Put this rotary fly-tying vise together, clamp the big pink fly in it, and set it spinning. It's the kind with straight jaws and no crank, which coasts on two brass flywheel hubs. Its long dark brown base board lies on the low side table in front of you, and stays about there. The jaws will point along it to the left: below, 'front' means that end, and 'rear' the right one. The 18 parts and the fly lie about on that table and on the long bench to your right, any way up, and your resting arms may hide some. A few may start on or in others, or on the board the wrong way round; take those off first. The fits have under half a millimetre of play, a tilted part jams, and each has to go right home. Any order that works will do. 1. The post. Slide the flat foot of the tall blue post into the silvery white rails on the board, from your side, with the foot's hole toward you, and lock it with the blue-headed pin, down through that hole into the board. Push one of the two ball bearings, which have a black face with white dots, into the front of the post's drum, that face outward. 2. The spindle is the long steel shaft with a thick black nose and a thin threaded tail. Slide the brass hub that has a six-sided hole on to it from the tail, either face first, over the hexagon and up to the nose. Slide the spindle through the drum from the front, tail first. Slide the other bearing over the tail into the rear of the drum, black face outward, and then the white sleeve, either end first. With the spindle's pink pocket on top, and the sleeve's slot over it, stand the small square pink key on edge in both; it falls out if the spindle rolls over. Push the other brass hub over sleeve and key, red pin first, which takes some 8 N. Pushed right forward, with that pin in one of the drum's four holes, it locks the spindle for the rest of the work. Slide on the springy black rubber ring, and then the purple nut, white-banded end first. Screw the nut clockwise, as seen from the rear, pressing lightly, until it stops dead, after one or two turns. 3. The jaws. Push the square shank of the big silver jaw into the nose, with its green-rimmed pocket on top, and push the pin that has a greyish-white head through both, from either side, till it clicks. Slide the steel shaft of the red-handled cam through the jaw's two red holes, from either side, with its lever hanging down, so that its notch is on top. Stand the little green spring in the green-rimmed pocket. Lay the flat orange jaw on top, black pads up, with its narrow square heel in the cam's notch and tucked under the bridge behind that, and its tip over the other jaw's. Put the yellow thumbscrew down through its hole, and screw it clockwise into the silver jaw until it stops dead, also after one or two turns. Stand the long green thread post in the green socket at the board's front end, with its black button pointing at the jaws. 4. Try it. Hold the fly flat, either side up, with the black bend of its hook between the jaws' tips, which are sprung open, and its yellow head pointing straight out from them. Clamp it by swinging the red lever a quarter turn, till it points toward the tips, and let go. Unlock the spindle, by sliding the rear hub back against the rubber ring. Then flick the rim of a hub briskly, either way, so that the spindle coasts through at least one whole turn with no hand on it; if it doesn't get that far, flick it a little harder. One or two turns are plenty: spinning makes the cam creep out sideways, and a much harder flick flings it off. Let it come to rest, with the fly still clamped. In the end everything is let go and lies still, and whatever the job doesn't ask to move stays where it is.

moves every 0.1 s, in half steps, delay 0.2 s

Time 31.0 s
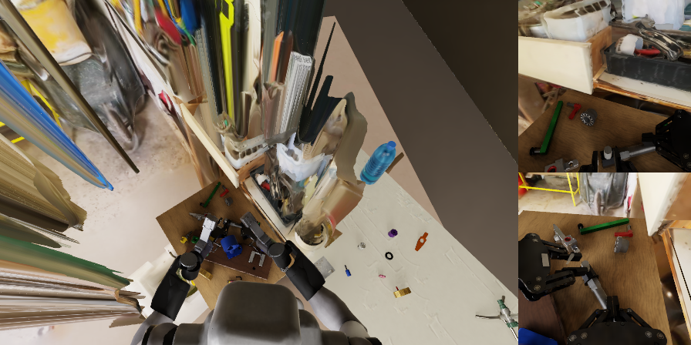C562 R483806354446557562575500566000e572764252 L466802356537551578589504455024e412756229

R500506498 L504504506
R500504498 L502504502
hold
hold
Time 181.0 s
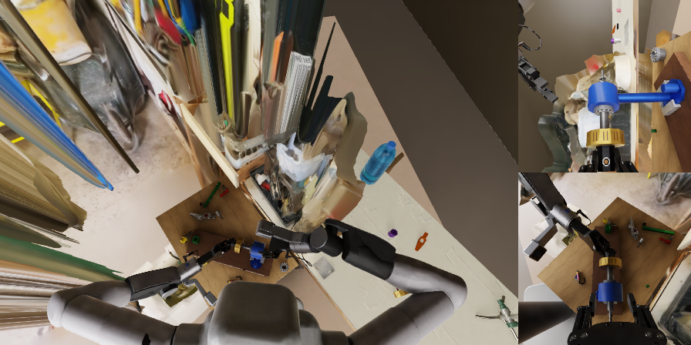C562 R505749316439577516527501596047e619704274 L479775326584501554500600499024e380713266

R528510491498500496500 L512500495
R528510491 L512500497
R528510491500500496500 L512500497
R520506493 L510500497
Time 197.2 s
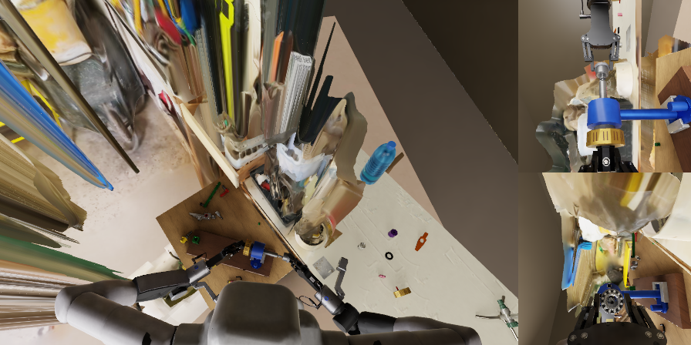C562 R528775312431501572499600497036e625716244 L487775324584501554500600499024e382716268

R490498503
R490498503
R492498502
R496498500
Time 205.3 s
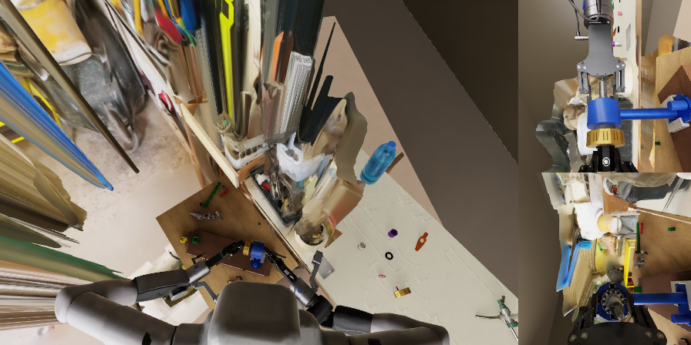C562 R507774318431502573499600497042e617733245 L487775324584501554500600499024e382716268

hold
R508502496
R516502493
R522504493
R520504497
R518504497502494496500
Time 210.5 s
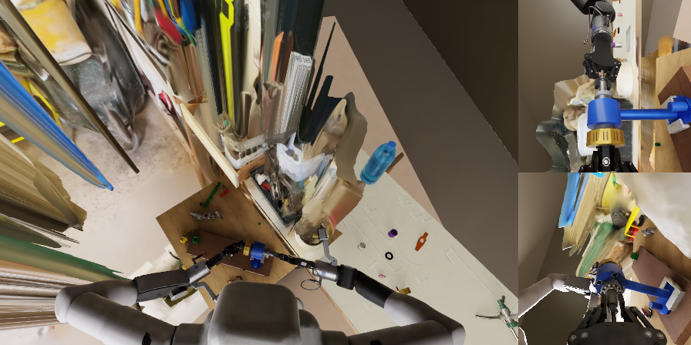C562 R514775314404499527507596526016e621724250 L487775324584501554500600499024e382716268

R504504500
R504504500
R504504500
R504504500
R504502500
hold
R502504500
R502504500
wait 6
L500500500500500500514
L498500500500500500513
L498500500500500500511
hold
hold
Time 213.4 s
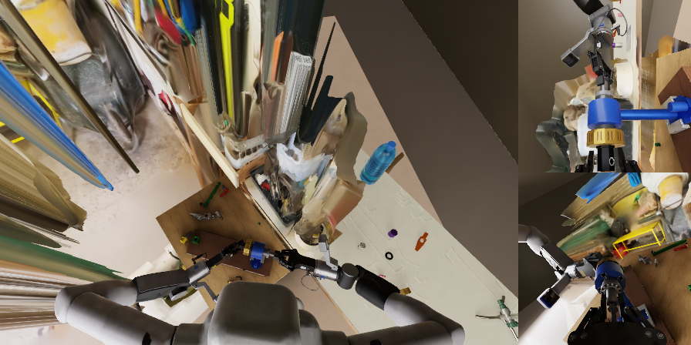C562 R515775314404500527524546586016e621725250 L487775324584501554500600499036e382716268

R500500502597502475500
R498500502597500475500
R498498502599500475500
R498498502603500473500
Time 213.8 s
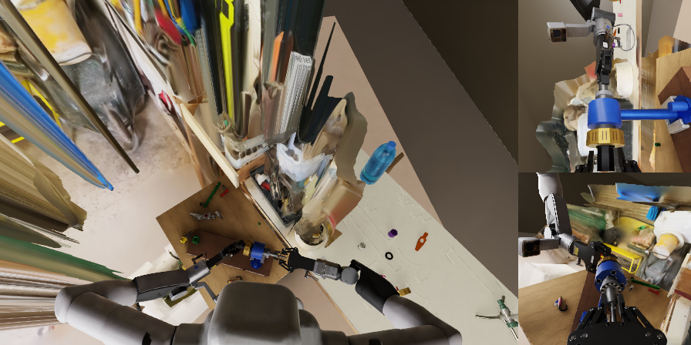C562 R515775314404501527525471592016e620728247 L487775324584501554500600499036e382716268

R500498500611502470500e482538455
R500496500619500470500e478540451
R500496498629500467500e478536453
R500496496636500465500e482528461
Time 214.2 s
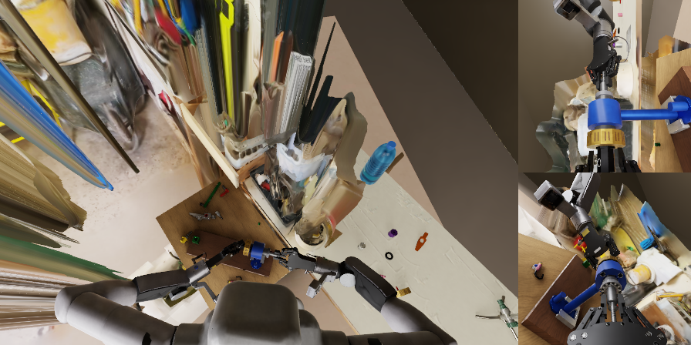C562 R515775314404501527516420558016e618732243 L487775324584501554500600499036e382716268

R500496494644498461500e486520469
R498496492605498473500e491512478
R497496490561496485500
R498498496512498497500
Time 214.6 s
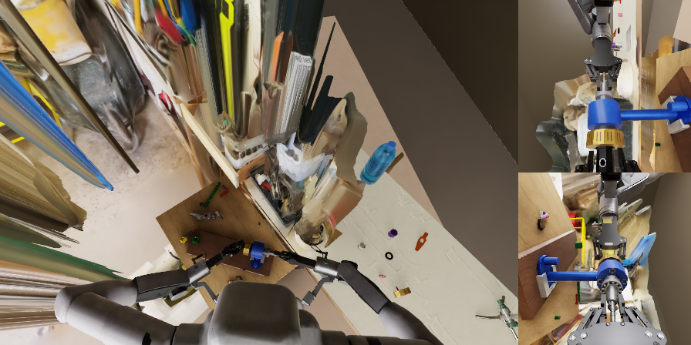C562 R515775315404500528497400492016e616736238 L487775324584501554500600499036e382716268

hold
hold
hold
hold
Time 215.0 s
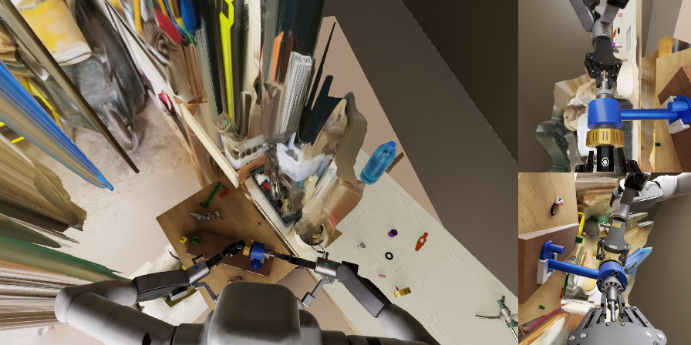C562 R515775314404500527494403477016e615737237 L487775324584501554500600499036e382716268

hold
R500500500 L500498500500500500491
R504502500 L498496500502500500491
L500498500502500500467
L500498500502500500472
L500500500500500500477
L500500502500500500477
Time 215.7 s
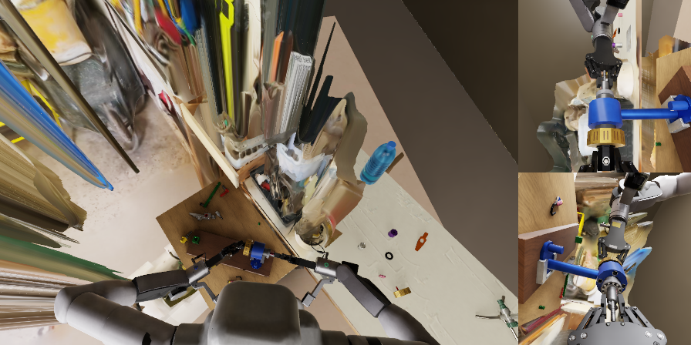C562 R515775314404500527494403477016e615737237 L487774324584500554500600499024e382716268

L500498502500500500477
R500502502500500500515
R500502502500500500515
R498498500500500500510
R496494498
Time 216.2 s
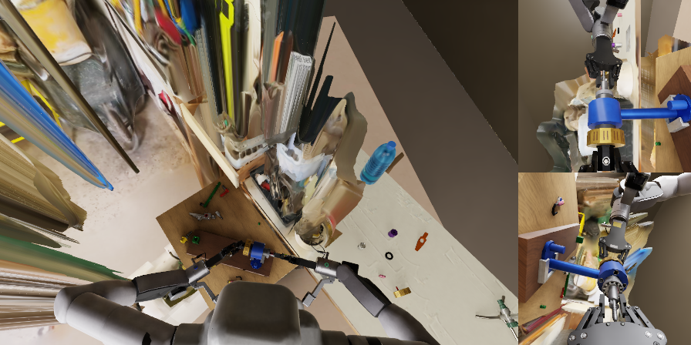C562 R516776314404500527493403477024e615737237 L487775324584501554500600499024e382716268

R496494498
R498494500
R498494500
R498494500
R498494500
R498494500
R498494500
R498496498
hold
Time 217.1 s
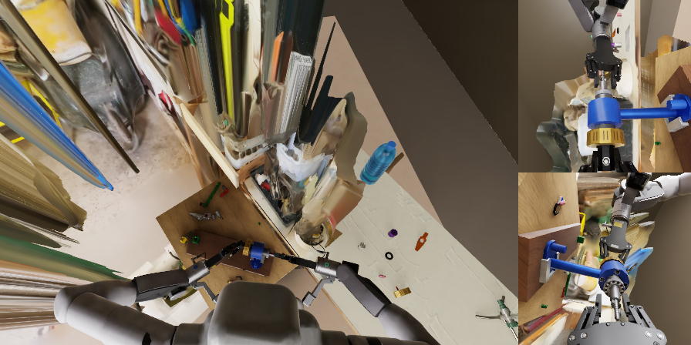C562 R516776314404500527493403477030e615737237 L487775324584501554499600499024e382716268

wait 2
R510500497
R522500493
R530502492
R532504492
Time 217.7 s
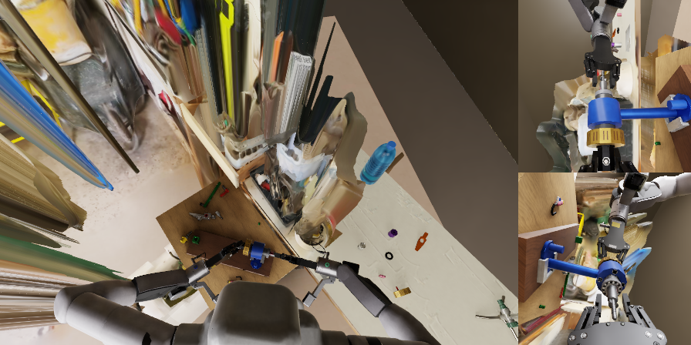C562 R517775313404500526494403477030e616736237 L487775324584501554500600499024e382716268

R530504492
R530504494
R530502494500502496500
R530502496500504494500
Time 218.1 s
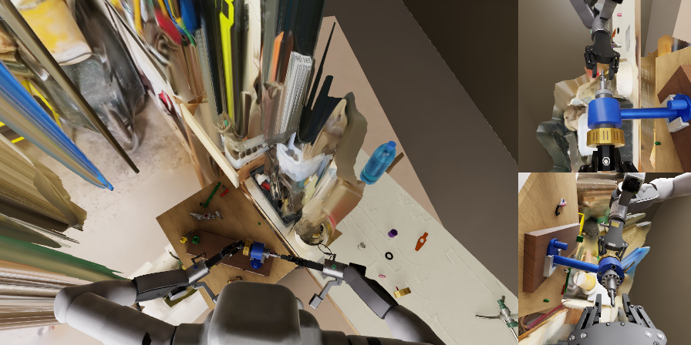C562 R522775312404500526494403477030e618732236 L487775324584501554500600499024e382716268

R530500494500502494500
R530500494
R526500495500500496500
R526500499499504490505
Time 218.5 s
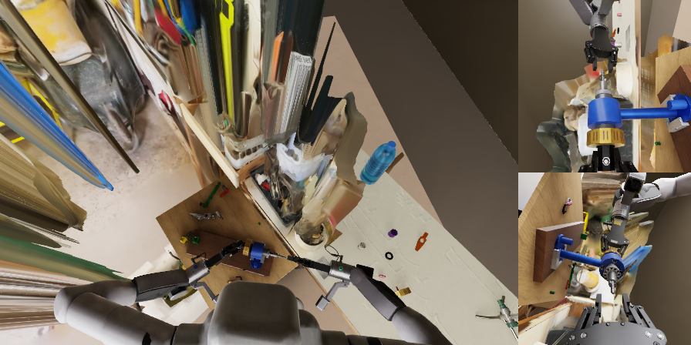C562 R528775311404503528491403477030e621727235 L487775324584501554500600499024e382716268

R528498503499504486505
R528496501499504484500
R528496503501504482500
R526496499501502484500
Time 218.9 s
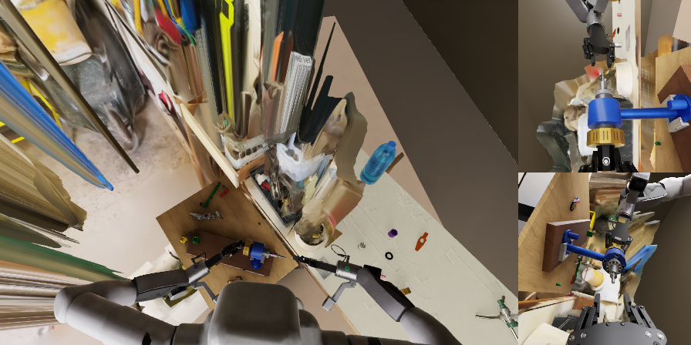C562 R534774311405509530483404477034e624720234 L487775324584501554500600499024e382716268

R528496501499502486500
R528498503499504484500
R528496503499504482500
R528496499499504482500
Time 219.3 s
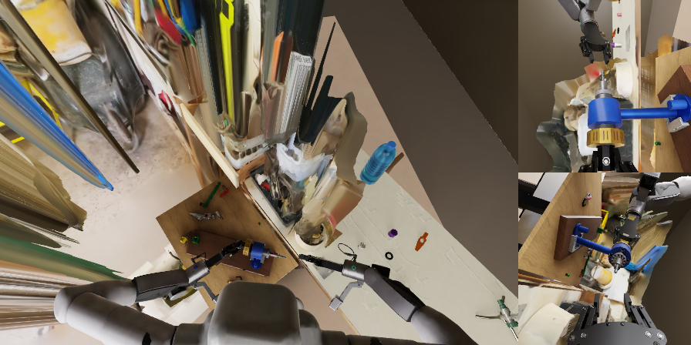C562 R539773312408519533472407477035e627710235 L487775324584501554500600499024e382716268

R524498499499502486500
R524500499499502486500
R528498503499504484500
R530500500499504482500
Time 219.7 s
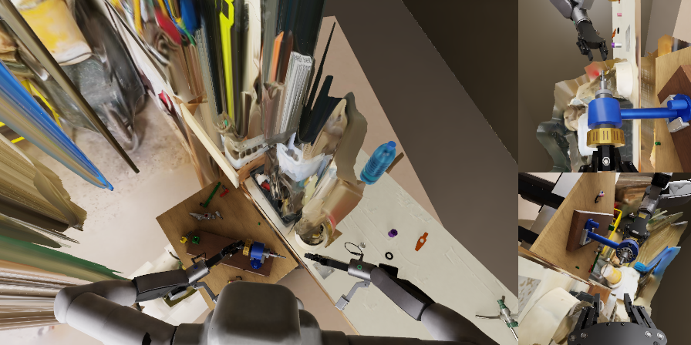C562 R545772313411529536462410478035e628697237 L487775324584501554500600499024e382716268

R530502498499502482500
R524502499499502486500
R524500501499504486500
R526500503499504484500
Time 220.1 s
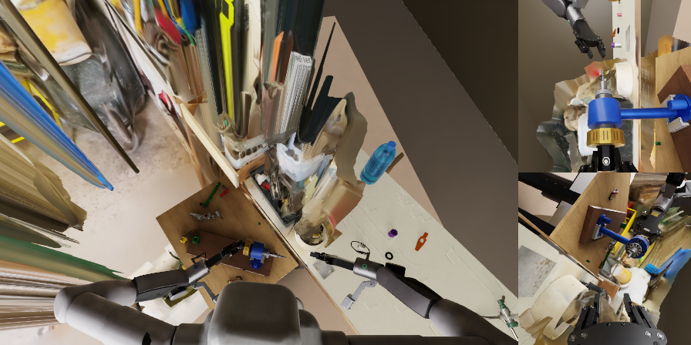C562 R550772314416539538451415479035e628686240 L487775324584501554500600499024e382716268

R530500502499502482500
R530500504501504482500
R524500503501504486500
R524500501499502486500
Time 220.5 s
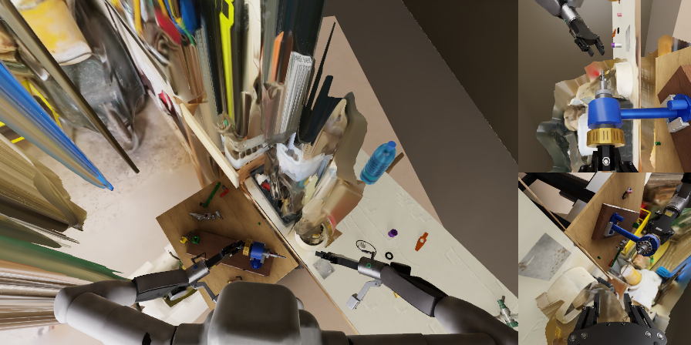C562 R556772314422548540442421481035e626677242 L487775324584501554500600499024e382716268

R528502505499504484500
R530502506501504482500
R530502502501504482500
R524502503499504488500e497492480
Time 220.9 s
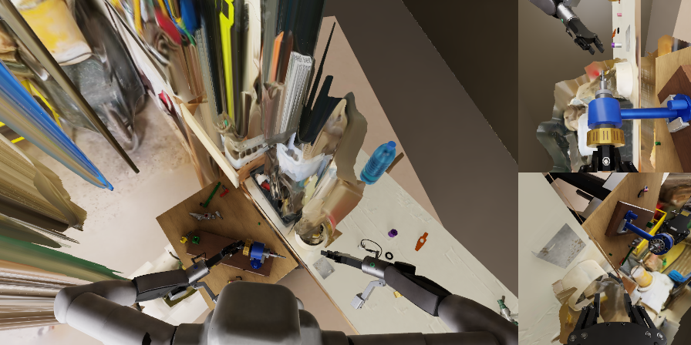C562 R561772315429556542433428483035e624670243 L487775324584501554500600499024e382716268

R524502503499504488500e501500476
R524500509501504486500
R526502507501504484500
R528504505501504484500
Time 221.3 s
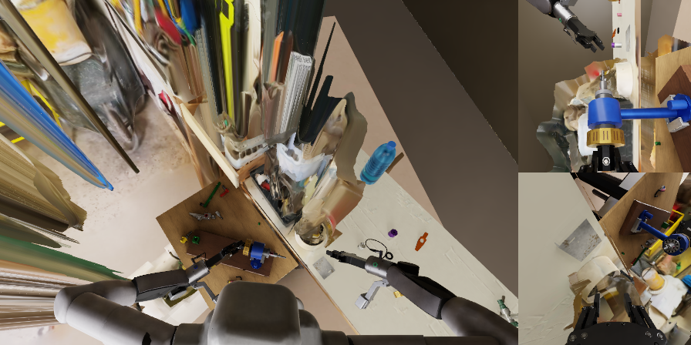C562 R567773316436563544425435485035e623667240 L487775324584501554500600499024e382716268

R524504503501504486500e501500480
R524506503499504486500e503508474
R522502507501504486500
R526504509501504486500
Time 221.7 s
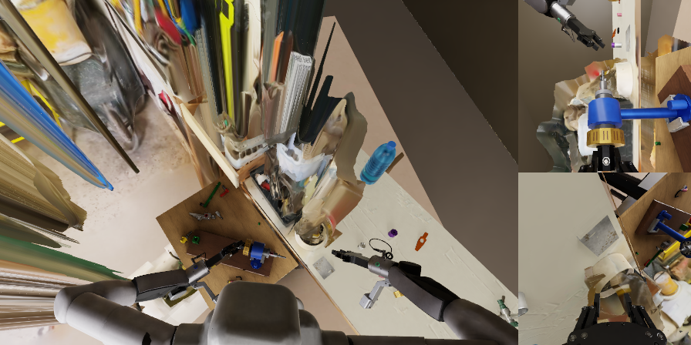C562 R573775316445570545418444488035e622665238 L487775324584501554500600499024e382716268

R528506505501504484500
R524506505501502486500e503508482
R522506505501502486500e505514480
R522506509501504488500
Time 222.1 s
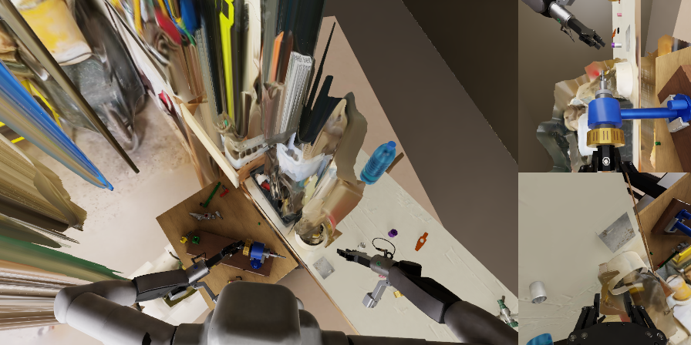C562 R578776317455576547412454490035e622664236 L487775324584501554500600499024e382716268

R524508505501504486500
R526510503499504486500
R522508503499504486500e505512488
R524510505499504486500e507518486
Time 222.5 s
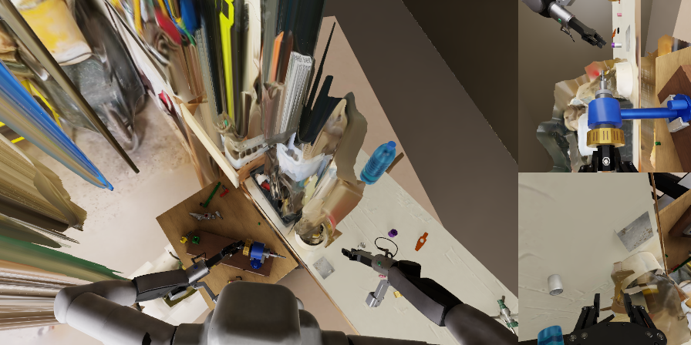C562 R584778318464580549407463492035e622666234 L487775324584501554500600499024e382716268

R520510507501504488500
R522510507501504486500
R522512503501502486500
R520512503501502486500
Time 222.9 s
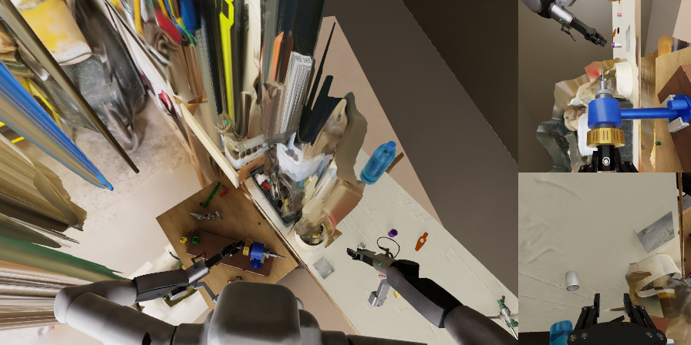C562 R589780319475583549404473495035e623668233 L487775324584501554500600499024e382716268

R522514503499504486500e508520494
R518512503499502488500e508524494
R516510505501502490500
R518510505501504490500
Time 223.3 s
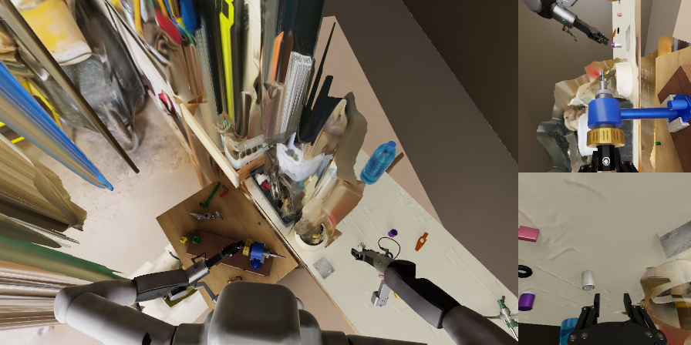C562 R595783319485585550401484497035e624669233 L487775324584501554500600499024e382716268

R516510503500504492500
R512510501500502492500
R512508501500502492500
R506506502
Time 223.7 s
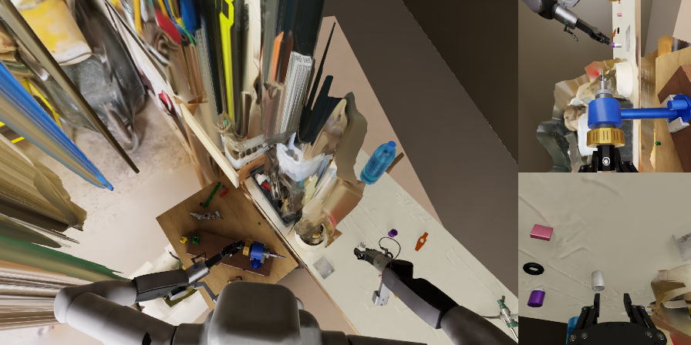C562 R599784320492586550400491500035e624672232 L487775324584501554500600499024e382716268

R502508504500500498500
R504510504
R504510504500500496500
R504510504e506522498
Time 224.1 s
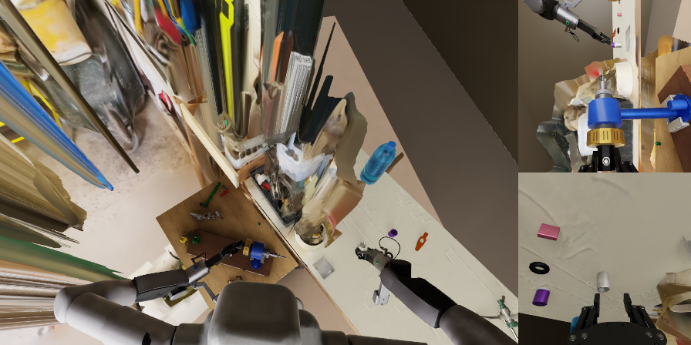C562 R600786321495586550400494500035e625673233 L487775324584501554500600499024e382716268

R502510504e506522496
R502506506500502498500
R504506506
R500508506
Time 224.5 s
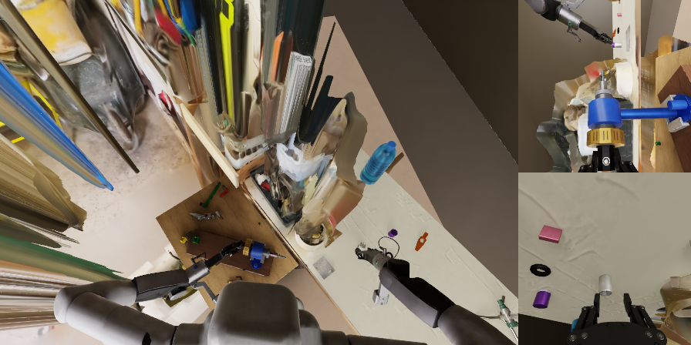C562 R601788321497587550400496501035e626676233 L487775324584501554500600499024e382716268

R502508506502500498500
R502508506
R502508504
R504510502498500498500
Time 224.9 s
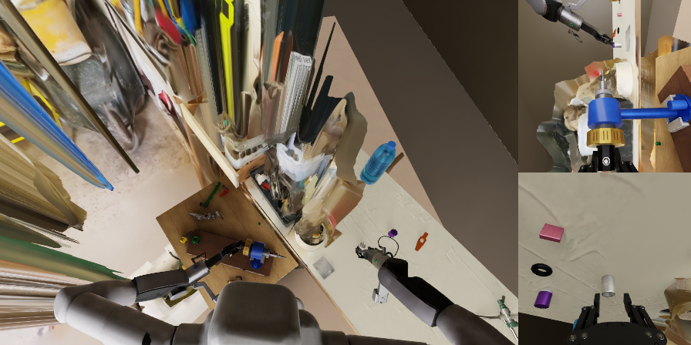C562 R602789322499586551400498501035e626679233 L487775324584501554500600499024e382716268

R504510502500500496500
R502508504
R500506502
hold
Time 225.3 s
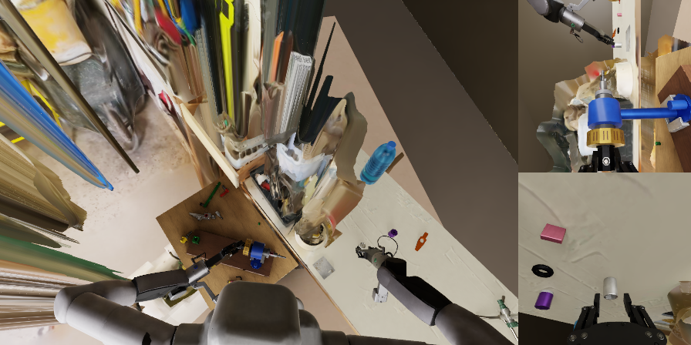C562 R603790323500586551400500501035e627680234 L487775324584501554500600499024e382716268

hold
hold
R502508502
R500512504
R500514506
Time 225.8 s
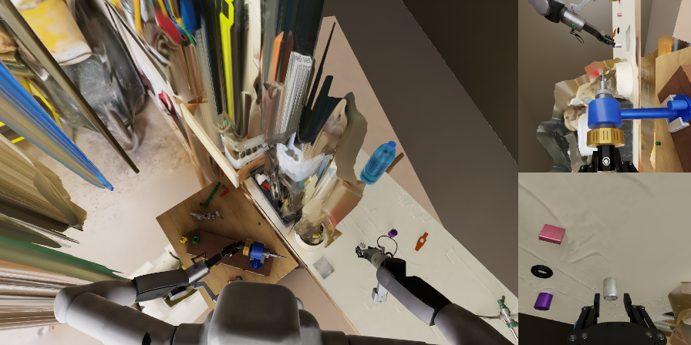C562 R603791323500586551400500501035e627681234 L487775324584501554500600499024e382716268

R500512506
R500510504498498500500
R500510504
R498508506
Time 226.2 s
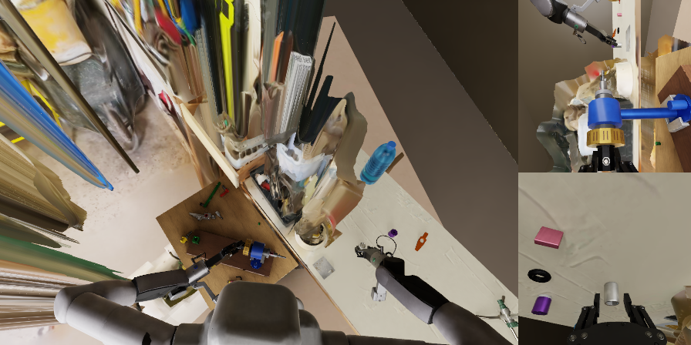C562 R603793324500586550400500501035e628684235 L487775324584501554500600499024e382716268

R498508504
R498506504
R500506504
R500506504
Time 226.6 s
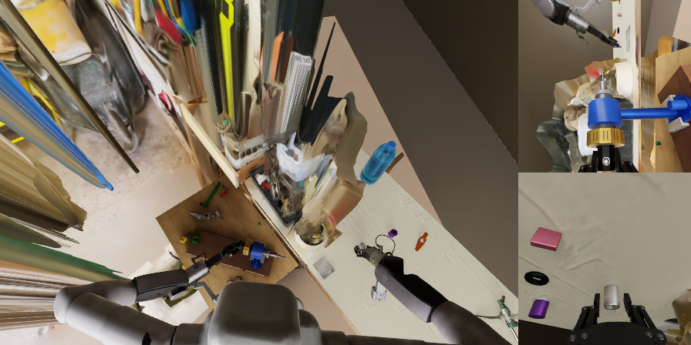C562 R603795325500587550400500500035e628686235 L487775324584501554500600499024e382716268

R500508504
R500508506
R500508506
R500508506
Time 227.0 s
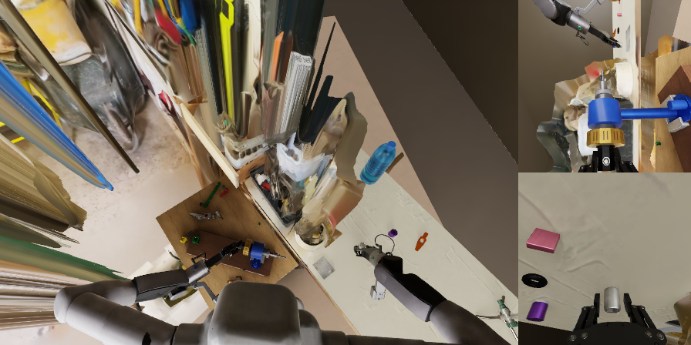C562 R603796326500587550400500500035e628688236 L487775324584501554500600499024e382716268

R498508504
R498504502500500500493
R500502502500500500493
R500502502500500500494
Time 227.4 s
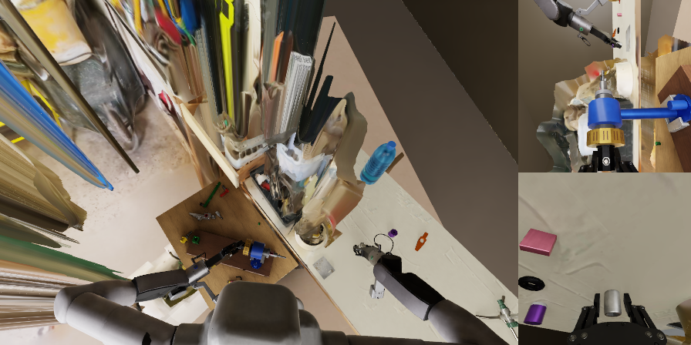C562 R603798327500587550400500500034e628690236 L487775324584501554500600499024e382716268

hold
R500500500500500500472
R500500500500500500473
R500500502500500500478
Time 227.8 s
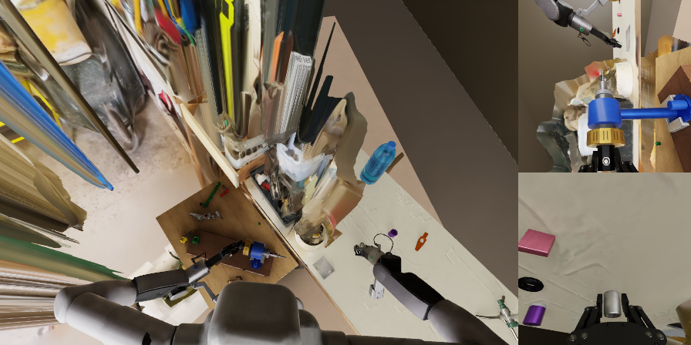C562 R603798327500587550400500500026e628690236 L487775324584501554500600499024e382716268

R500500502500500500478
R500500500500500500478
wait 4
R500488500
R498476500
R498466502
R498464504502500502490
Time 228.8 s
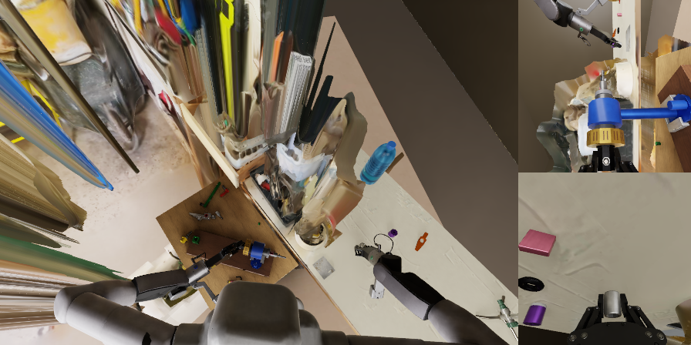C562 R603797326500587549400499500024e628689236 L487775324584501554500600499024e382716268

R500466504
R492470500504498506490
R480474499505498512490
R480480495503500514490
